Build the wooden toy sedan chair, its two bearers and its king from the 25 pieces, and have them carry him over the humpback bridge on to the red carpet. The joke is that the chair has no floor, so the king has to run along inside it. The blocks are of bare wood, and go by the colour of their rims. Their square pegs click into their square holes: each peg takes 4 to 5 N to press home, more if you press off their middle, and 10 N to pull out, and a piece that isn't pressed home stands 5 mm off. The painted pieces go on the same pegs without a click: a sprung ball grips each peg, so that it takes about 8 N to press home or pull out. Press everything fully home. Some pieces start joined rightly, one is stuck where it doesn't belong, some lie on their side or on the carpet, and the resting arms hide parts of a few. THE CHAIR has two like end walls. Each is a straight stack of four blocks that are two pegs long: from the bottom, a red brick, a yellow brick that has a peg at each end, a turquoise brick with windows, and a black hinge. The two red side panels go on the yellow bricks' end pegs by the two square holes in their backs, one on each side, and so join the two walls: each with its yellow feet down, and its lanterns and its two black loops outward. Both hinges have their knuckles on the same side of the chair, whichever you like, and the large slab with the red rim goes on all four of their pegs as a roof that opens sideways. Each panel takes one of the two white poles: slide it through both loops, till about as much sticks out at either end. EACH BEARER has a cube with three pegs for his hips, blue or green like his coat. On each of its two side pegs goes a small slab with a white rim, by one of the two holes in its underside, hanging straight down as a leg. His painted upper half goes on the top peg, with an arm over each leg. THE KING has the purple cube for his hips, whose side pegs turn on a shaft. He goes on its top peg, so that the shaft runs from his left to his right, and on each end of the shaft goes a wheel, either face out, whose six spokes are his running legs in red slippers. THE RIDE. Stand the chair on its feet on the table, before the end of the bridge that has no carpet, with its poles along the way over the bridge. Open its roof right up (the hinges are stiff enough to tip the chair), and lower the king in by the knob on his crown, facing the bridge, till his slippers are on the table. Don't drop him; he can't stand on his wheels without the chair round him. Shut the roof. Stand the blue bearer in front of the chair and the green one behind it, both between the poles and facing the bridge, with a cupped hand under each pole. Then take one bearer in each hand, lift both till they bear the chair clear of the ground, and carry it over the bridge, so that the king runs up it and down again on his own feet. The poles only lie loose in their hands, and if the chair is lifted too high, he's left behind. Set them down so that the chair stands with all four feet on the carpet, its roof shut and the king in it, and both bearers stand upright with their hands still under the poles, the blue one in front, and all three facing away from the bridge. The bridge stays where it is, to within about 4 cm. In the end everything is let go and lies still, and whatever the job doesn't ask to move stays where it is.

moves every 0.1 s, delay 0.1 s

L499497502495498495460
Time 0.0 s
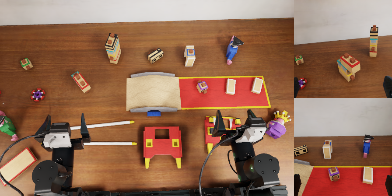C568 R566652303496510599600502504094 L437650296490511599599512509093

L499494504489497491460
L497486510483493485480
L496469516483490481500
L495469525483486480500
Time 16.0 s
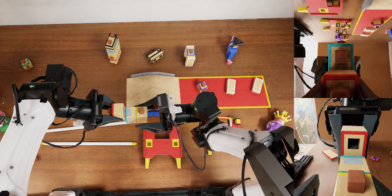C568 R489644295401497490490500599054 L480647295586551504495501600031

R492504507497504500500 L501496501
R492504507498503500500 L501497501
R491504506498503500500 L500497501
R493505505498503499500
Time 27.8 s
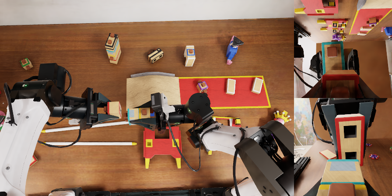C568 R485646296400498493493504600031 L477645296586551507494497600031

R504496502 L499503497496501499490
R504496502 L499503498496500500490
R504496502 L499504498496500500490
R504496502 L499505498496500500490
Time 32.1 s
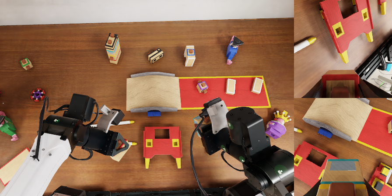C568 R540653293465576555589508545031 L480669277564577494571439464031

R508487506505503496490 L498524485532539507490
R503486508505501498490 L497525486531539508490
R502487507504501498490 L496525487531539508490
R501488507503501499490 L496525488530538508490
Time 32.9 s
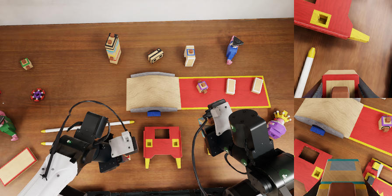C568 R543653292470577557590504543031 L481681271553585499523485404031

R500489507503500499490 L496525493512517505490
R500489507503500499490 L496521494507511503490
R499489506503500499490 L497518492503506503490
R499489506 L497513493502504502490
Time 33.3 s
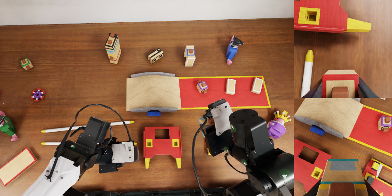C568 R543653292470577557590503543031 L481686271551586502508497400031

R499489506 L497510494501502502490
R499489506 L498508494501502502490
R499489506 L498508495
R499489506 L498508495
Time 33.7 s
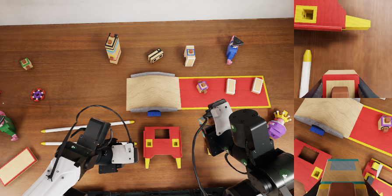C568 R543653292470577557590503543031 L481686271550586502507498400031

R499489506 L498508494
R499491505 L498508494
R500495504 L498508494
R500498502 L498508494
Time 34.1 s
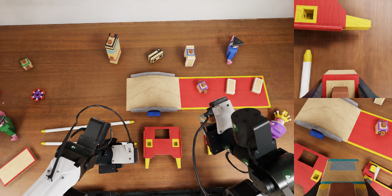C568 R543650294471575559591502542031 L481687271550586502507498400031

L498508494
L498507494
L498507495
L498507495
L497511492501502503490
L495515490501503504490
L495514490501503504490
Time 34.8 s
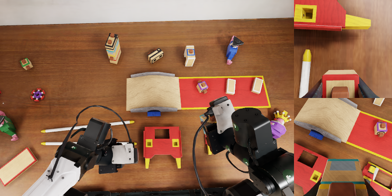C568 R543649294471575560591501542031 L481687270550587502507499400031

L496511493501502503490
L499504497501501501490
L501500499
hold
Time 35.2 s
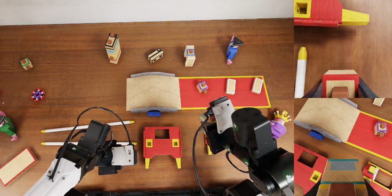C568 R543649294471575560591501543031 L480688269549587502506499400031

hold
hold
hold
hold
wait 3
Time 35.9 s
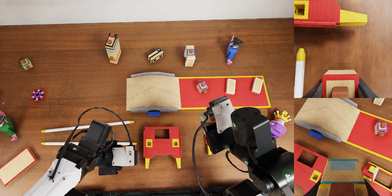C568 R543650294471575559591501543031 L481689269549587501505499400031

hold
hold
hold
hold
hold
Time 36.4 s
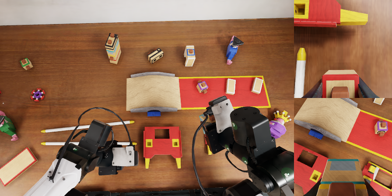C568 R543650294471576559591501542031 L481688269548588502505499400031

hold
L499506500
L499511500
L498515498
L496516493496500501490
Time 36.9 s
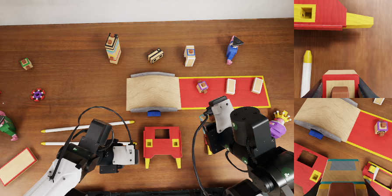C568 R543650294471576559591501543031 L481689271549587505505502400031

L496515492496500501490
L497515494
L497516493
L496514492497500501490
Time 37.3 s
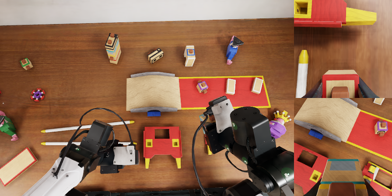C568 R543650294471576559591501543031 L481692271549587504505502400031

L496512493497500501490
L497512494
L497511494497500501490
L496510492497500501490
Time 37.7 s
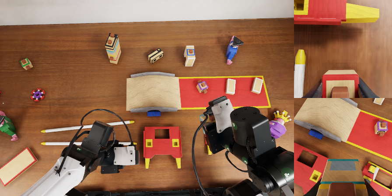C568 R543650294471576559591501543031 L481693271549587504505502400031

L496508493
L496507493
L497507494
L497507494
L496507494
L496507494
L497507494
L497507494
L496507494
L496507494
L497507494
L497509494
L496510494
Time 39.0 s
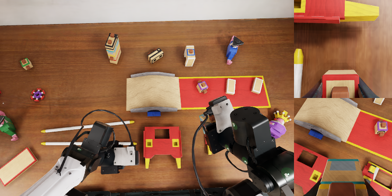C568 R543650294471576559591501543031 L481694271549587504505501400031

L496510493497500501490
L496509493497500501490
L496508494
L496508493
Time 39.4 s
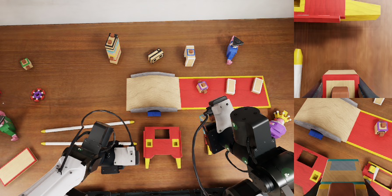C568 R543650294471576559591501543031 L481695271549587504505501400031

L496508493
L496507493
L496507494
L496507494
L497507494
L497507494
L496507494
L496507494
L496507494
L496507494
L496507494
L498504496
L499502498499500500490
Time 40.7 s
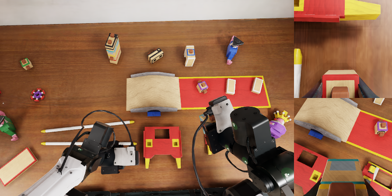C568 R543650294471576559591501543031 L481695270549587504505501400031

L499501499500500500520
L499501499500500500520
L499501499500500500517
hold
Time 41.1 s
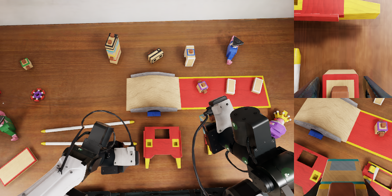C568 R543650294471576559591501543031 L481695270549587503505501400049

hold
hold
hold
hold
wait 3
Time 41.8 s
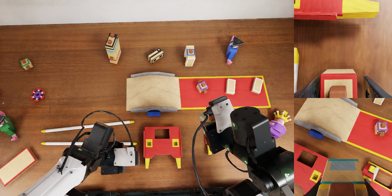C568 R543650294471576559591501543031 L481695270549587503505501400049

hold
R489500500494497504490 L496490502500499499500
R478500500489494507490 L492480504501498498500
R461499499480489513490 L499467521505491489540
R450504496471486517490 L511456542511484479540
R442502494467485522490 L519450552512481470523
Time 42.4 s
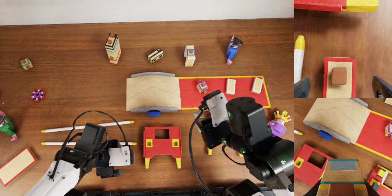C568 R537649296464580548587511547031 L478691272551585509513503401078

R440499492465485524490 L521449551510480466505
R440493492464487527490 L520447542506483463500
R441492493463488527490 L517448532502486461500
R445492494463490527490 L513451517499492461500
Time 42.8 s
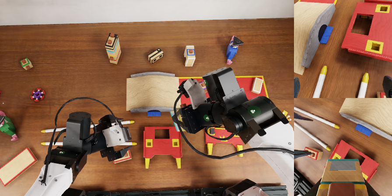C568 R519651297443581513575545548031 L482674292571559539536518408092

R450490495464492526490 L510454507496496462500
R458489496468494524490 L509456497495502466500
R464488498471496521490 L507457491494506468500
R473489497476497517490 L506463485494509473500
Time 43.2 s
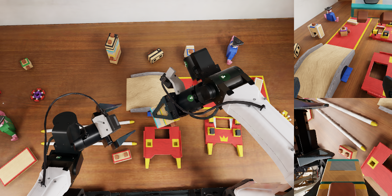C568 R505651299428567484560573533031 L483657298584524549547515413092

R479491498480498514490 L506469481492511477500
R486493496485499511490 L508480480490512483500
R491494496488499508490 L509486483489511487500
R494495496491499505490 L512495490489508491500
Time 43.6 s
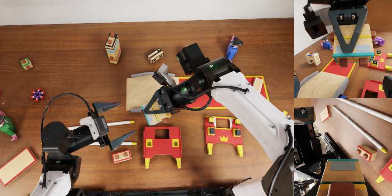C568 R499649299421555474551583522031 L484645294591503542542511410092

R496497496493499504490 L516499496490506494500
R497499496494499503490 L515504499491504497500
R498500496494500503490 L511503502493501498500
R498501496494500502490 L506501505496499499500
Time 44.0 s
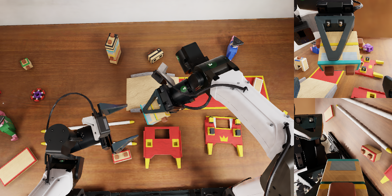C568 R498648299420553472549585521031 L488644292594500535535504406092

R498501495494500502490 L503501505496499499500
R498501496494499502490 L502501505497499499500
R498501496495499502490 L502500504497499499500
R498501496495499502490 L502501504497499499500
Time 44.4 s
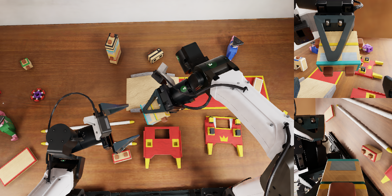C568 R498648299420553472549585520031 L488644292594500535535503406092

R498501496495499502490 L502501504497499499500
R498501496495500502490 L502501504497499499500
R498501496495500502490 L502502504496499500500
R499501496495500502490 L502502504497499500500
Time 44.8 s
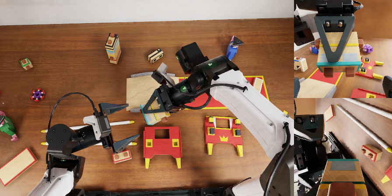C568 R498648299420553472549585520031 L488644292594499535535503406092

R499501496495499502490 L502501504
R498501496495499502490 L502499504
R498501496495499502490 L502499503
R498501496495499502490 L502499503
R498501496495499502490 L510499508499499498500
R498501496495499502490 L518499512501499496500
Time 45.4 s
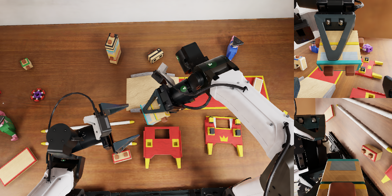C568 R498648299420553472549585520031 L489644292594499535535503406092

R499501496495499502490 L523502515499499496500
R499500497497500502490 L522504517495497496500
R499499498 L517499517496497497500
R499499498 L515495518498496498500
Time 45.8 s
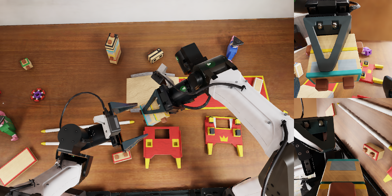C568 R498649299420552470548586518031 L495646294594496533533503406092

R500500498 L514492517499497498500
L513493515500497498500
L510494513500497498500
R500500498 L510494513
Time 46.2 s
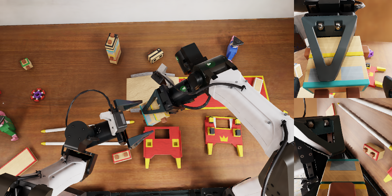C568 R498648299420551470548586518031 L498646296594496534534502406092

R499500498 L511493513
R500500498 L511493512
R500501498 L510493511
R501501498 L509494511
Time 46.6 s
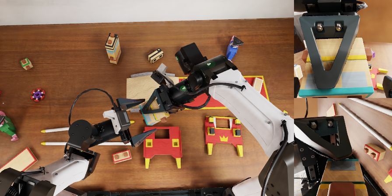C568 R498648299419551470547586518031 L500645297594496535535502406092

R501501498 L508494510
R500501498 L506494509
R500501497 L506494508
R501501498 L505494508
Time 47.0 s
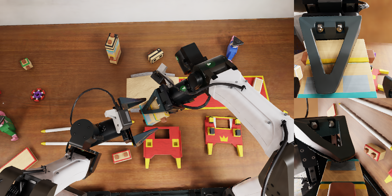C568 R498648299419551470547586518031 L501645297593495535536502407092

R501501498 L505494508
R501501498 L505494508
R501501498 L505494508
R501501498 L505494508
R500501498 L504497506
R500501497 L503500504
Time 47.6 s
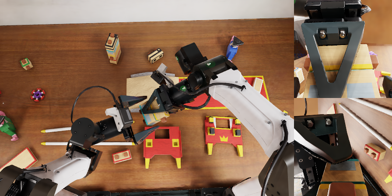C568 R498648299419551470547586518031 L502644299593494536536503407092

R501501498 L501500502
R501501498
R501501498
R501501498
R501501498
R500501498
R500501497
R501501498
R501501498 L501500500500500500460
